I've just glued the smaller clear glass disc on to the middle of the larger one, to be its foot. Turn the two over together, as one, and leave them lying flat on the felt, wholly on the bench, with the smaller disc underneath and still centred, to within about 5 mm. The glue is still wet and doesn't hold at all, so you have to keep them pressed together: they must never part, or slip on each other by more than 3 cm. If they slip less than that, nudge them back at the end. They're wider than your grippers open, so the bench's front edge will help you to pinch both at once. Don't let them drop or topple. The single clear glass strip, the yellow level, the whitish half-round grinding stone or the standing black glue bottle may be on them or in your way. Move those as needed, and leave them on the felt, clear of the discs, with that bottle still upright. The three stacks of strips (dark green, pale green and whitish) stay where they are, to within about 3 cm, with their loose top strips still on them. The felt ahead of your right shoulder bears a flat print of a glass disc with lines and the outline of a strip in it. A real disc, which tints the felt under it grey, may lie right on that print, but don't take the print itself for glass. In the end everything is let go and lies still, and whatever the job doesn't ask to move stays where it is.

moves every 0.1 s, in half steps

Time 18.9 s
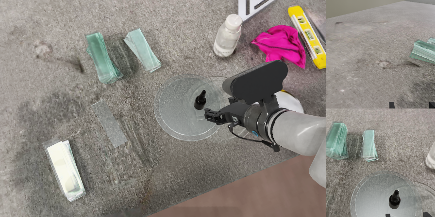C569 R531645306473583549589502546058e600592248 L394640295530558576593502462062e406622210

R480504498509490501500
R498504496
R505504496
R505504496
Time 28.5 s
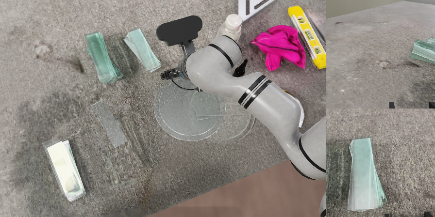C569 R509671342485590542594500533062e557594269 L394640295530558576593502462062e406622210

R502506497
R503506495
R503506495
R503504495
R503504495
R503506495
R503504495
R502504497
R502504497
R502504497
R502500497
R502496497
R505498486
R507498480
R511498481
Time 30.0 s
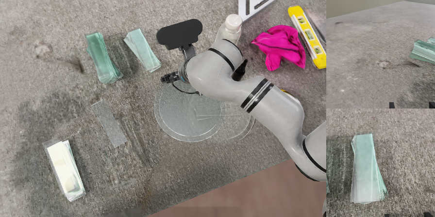C569 R509671339485590541594500534062e560595268 L394640295530558576593502462062e406622210

R513498482
R517498473
R518498464
R521500461
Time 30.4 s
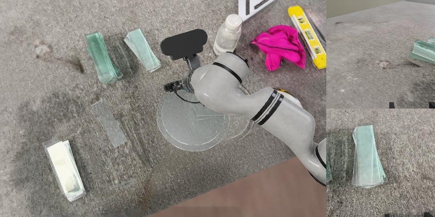C569 R511671332485590541594500534062e566597266 L394640295530558576593502462062e406622210

R521500461
R522500459
R522500459
R521500461
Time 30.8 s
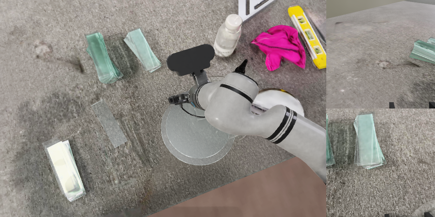C569 R514671324485590541594500534062e572600263 L394640295530558576593502462062e406622210

R521500461
R521498461e525520476
R521500461e523522475
R517500458
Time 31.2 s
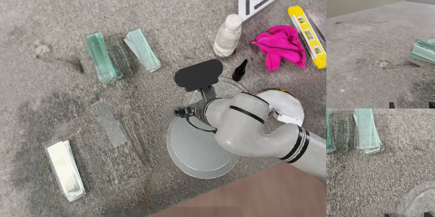C569 R518671314485590541594500533062e577604258 L394640295530558576593502462062e406622210

R516500457
R519500460
R521500461
R520500458
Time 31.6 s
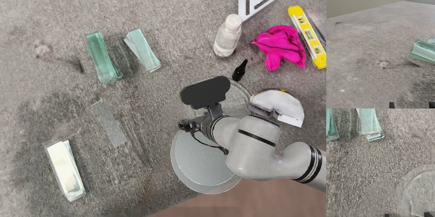C569 R521671305485590541594500534062e582606254 L394640295530558576593502462062e406622210

R519500460
R517500466
R515498469
R514498473
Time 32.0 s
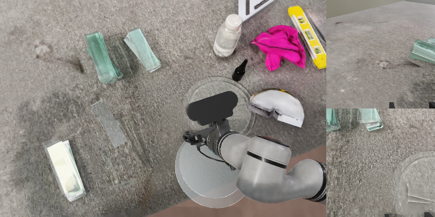C569 R524671298485590541594500533062e585608250 L394640295530558576593502462062e406622210

R512500477
R508500489e505510486
R504500498e500508493
R497490510
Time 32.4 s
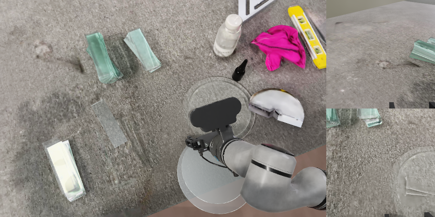C569 R525671295486590541594500533062e586609249 L394640295530558576593502462062e406622210

R493480520
R492460521
R493448513
R496464509
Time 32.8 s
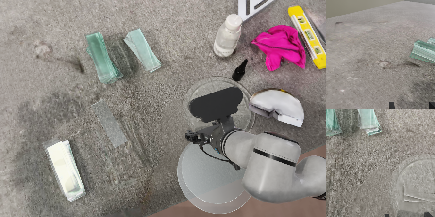C569 R524665297486590540594500533062e584606253 L394640295530558576593502462062e406622210

R498486506
R499494504
R498494506
R498494506
R498494506
R498496503
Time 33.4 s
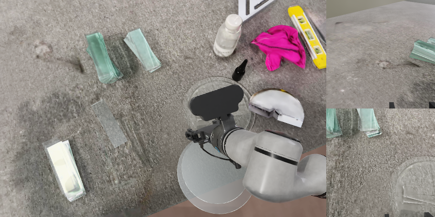C569 R524663298486590541594500533062e586605252 L394640295530558576593502462062e406622210

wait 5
R506484492500492510500
R509468484500484520500
R527456470497480532495
R532446459494474543495
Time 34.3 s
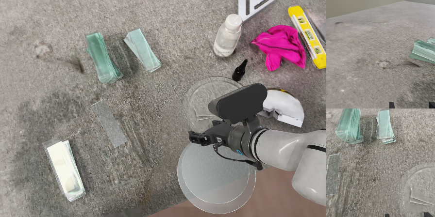C569 R524654294462585537586517548060e598602241 L394640295530558576593502462062e406622210

R544448445487484550493
R545454437478494555495
R541468429473508555493
R538478426472520553495e494526370
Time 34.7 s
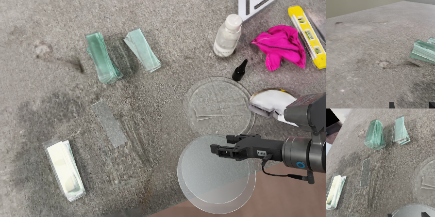C569 R532645281431568526570554547052e610598212 L394640295530558576593502462062e406622210

R533498423471530551494e470538363
R526508425472538549500
R524518429479542544495
R524522436481548540500
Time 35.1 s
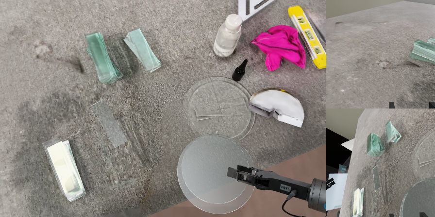C569 R538646267420548536557580520046e599604185 L394640295530558576593502462062e406622210

R521528439482552539495
R522532442486552537500
R519536442489554536500
R517536446493556534500
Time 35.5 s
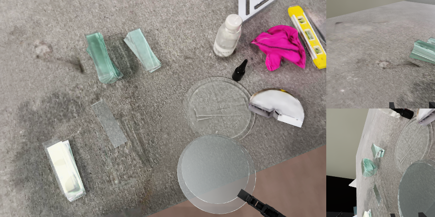C569 R543653257426534558540592497042e580605165 L394640295530558576593502462062e406622210

R514536449494556533500
R515538452497556532500
R514542460502550528494
R509546470504542525495
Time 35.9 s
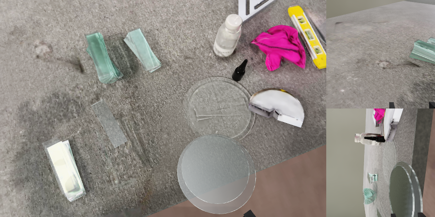C569 R547663245451521584514598484039e558607160 L394640295530558576593502462062e406622210

R501546488509524519500
R495546504512508514500
R495522511511500508500e533534536
R494500508505498503500
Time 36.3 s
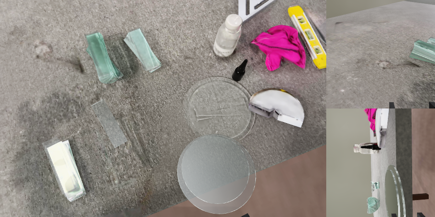C569 R547670245455512589505599489037e559614167 L394640295530558576593502462062e406622210

hold
hold
hold
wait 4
R490502517505500503494
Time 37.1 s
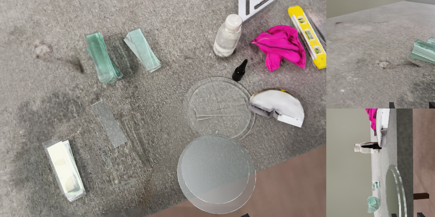C569 R547671245455511589505599490036e560615168 L394640295530558576593502462062e406622210

R483502534511502505494
R475498549515500506490
R474498550516500509493
R479496544513500507495
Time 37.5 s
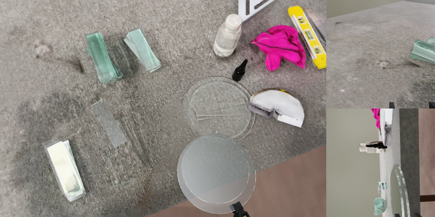C569 R542671253455502589500600498026e560620175 L394640295530558576593502462062e406622210

R480494538508500503500
R485496531e503500502
R486498530e505498496
R497502515498500499475
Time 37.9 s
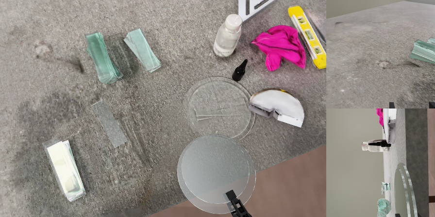C569 R539671259455499590500600500019e561622176 L394640295530558576593502462062e406622210

R499500504500500500475
R500500500500500500488
R499498502500498500493
R499498502500500500493
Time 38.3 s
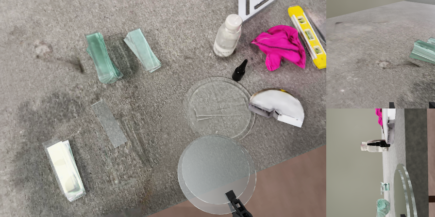C569 R539671260455500589500600500008e561621176 L394640295530558576593502462062e406622210

R500498500500500500493
hold
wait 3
R500480500502500497493
R502462501505500493493
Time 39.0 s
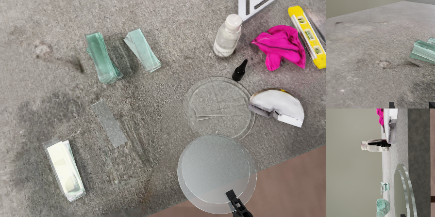C569 R539669260455501589502600500008e559620174 L394640295530558576593502462062e406622210

R508452503512502479493
R512452504517504466493
R515448506523506457493e490468463
R519446508525508451493e493468465
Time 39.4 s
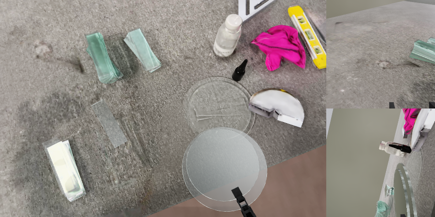C569 R541659261458501591529595513008e556614167 L394640295530558576593502462062e406622210

R520448507522506452493
R520452507522506452493
R519456508523506450493
R516456512523506450493
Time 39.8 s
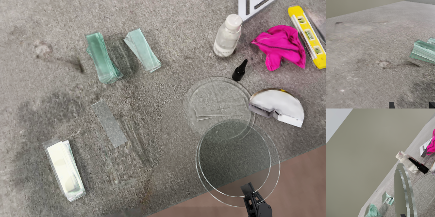C569 R545651263461501592563574525008e552610162 L394640295530558576593502462062e406622210

R515458510524506449493e494480484
R516464509524506449493e500482486
R517468507521504451493
R516470509521506451493
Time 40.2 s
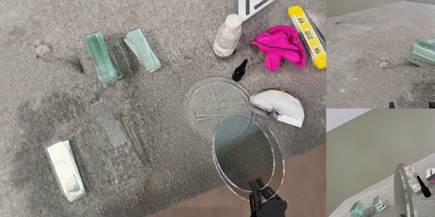C569 R548645264465502594586539532008e550607160 L394640295530558576593502462062e406622210

R511476508522506449493
R511480508522504449493e500496497
R509482509522502449493e508496496
R510488507521502451493
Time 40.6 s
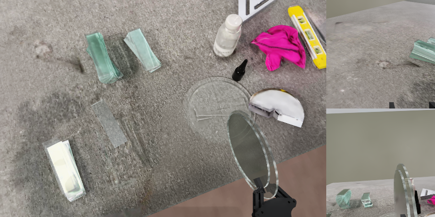C569 R550643265468502595595497533008e548606160 L394640295530558576593502462062e406622210

R510494507522502449493
R507498507522502449493
R504504508521502451493e505508506
R503508507521502451493e511508505
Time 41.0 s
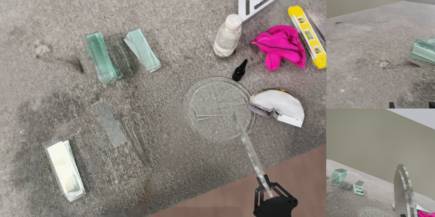C569 R552646266469502595585455528008e547609162 L394640295530558576593502462062e406622210

R504516505519502450493
R505518506520502448493
R500520507521500451493e510520517
R498522506521498451493e518518516
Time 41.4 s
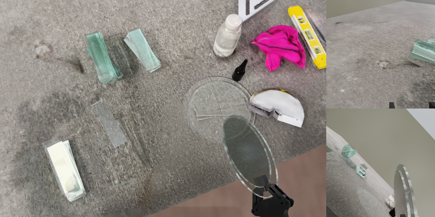C569 R553652267471502596560422520008e548613165 L394640295530558576593502462062e406622210

R499526504519498450493
R499528504522500449493
R494532505521498451493
R495532507521498451493e527522524
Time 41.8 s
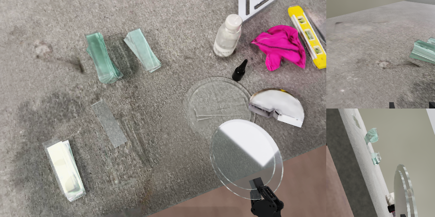C569 R553662267471502596523403509008e550618170 L394640295530558576593502462062e406622210

R497530505519498457493e533520523
R499528504517498463493
R500522507511500478493
R497518508507500493493
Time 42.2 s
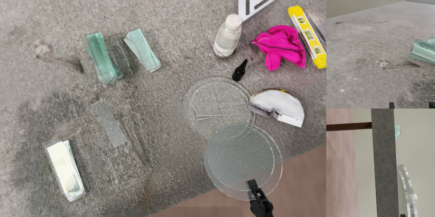C569 R553670267471503596500400503008e555621175 L394640295530558576593502462062e406622210

R497508505506500499493e529510518
R498504506e529506511
R504502501
R506500502
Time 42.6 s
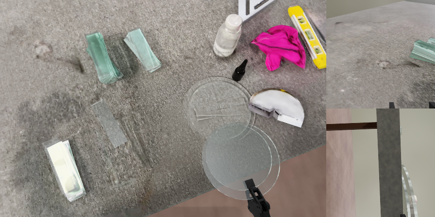C569 R552671267470501596500400501008e559622177 L394640295530558576593502462062e406622210

hold
hold
hold
R502498501502500501519
R502498501502500501519
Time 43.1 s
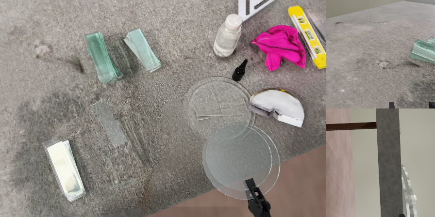C569 R553671267471500596501400500017e559623178 L394640295530558576593502462062e406622210

R502498501501500498514
R500504500
R500504497
hold
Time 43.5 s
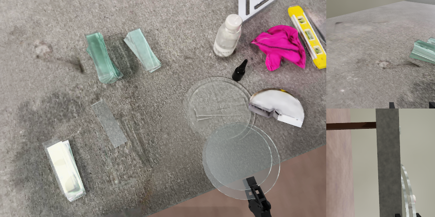C569 R553671267471500596500400500025e559623178 L394640295530558576593502462062e406622210

hold
R506500477
R513500455
R524500436488500496510
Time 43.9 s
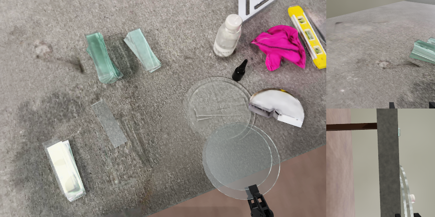C569 R554670261470501595500400501027e560620175 L394640295530558576593502462062e406622210

R525498427476500493510
R526480440460498486513
R526456464450496484508
R552462513451480482507e584388435
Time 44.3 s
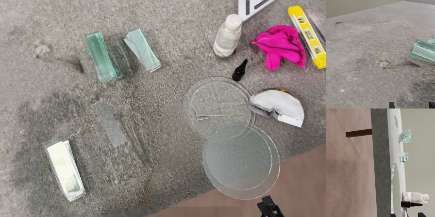C569 R560664254467529590493404528041e561602159 L394640295530558576593502462062e406622210

R574486551456466486500e686430505
R581486583463458483505
R576486589464458482500
R576486589460466476505
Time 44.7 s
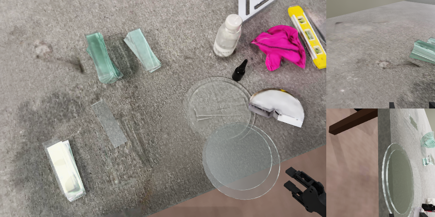C569 R576661270451557566476418552047e598587171 L394640295530558576593502462062e406622210

R576486589455472470500
R560490570454490465506
R549488559456504461505e549380641
R523496529457516467506e518388623
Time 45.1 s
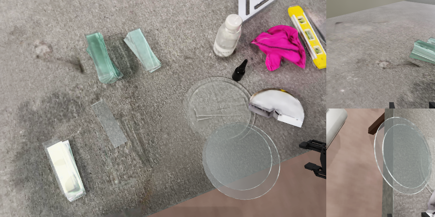C569 R587661281465585539464449578053e617565202 L394640295530558576593502462062e406622210

R511496523464528467500
R494498505467532474500
R486496502470538476500
R474500491471540482500
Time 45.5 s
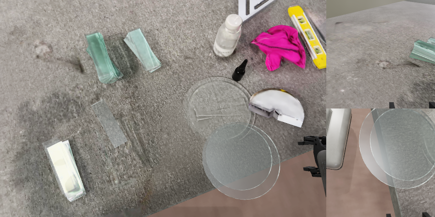C569 R586662280489597521487478597056e615553222 L394640295530558576593502462062e406622210

R467504484473542486500
R460508476474542491506
R458510473476538495506
R466508478482530497500
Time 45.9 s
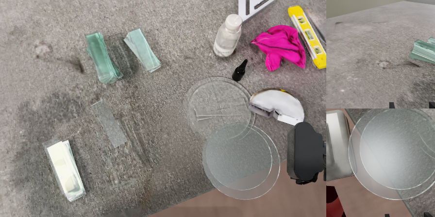C569 R579664275500600505518495598061e612557236 L394640295530558576593502462062e406622210

R474506481486524500500e491528530
R487504491493512500500e497520515
R493504495
hold
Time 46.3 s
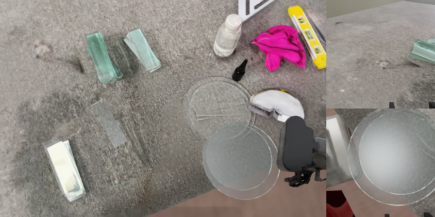C569 R577664274500600501525499597061e611559239 L394640295530558576593502462062e406622210

R497502498
R497502498
hold
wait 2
R498516499500502500500
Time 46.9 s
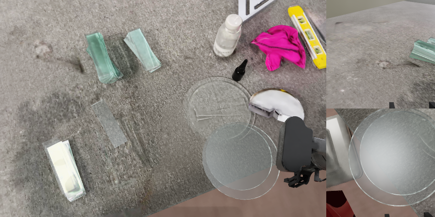C569 R577664273500600500525500597061e611560239 L394640295530558576593502462062e406622210

R497532498500504500500
R497536498
R498530499
R500518500
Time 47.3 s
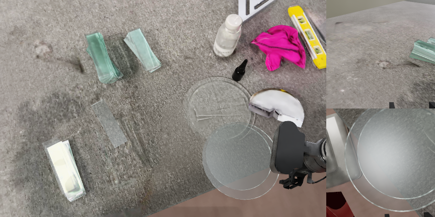C569 R577671273500600500526500596061e611564240 L394640295530558576593502462062e406622210

R500510500
R499508502
R500508500
R500504500
